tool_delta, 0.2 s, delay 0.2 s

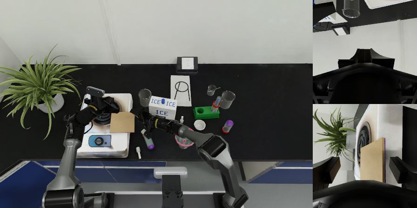R -121 860 524, -85 27 45, 31 95 2, 86. L -228 698 515, 31 50 81, -94 0 35, 0. Camera 998, -1 82 57, 100 2 0

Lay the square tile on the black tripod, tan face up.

R498513506499498499500 L500500500
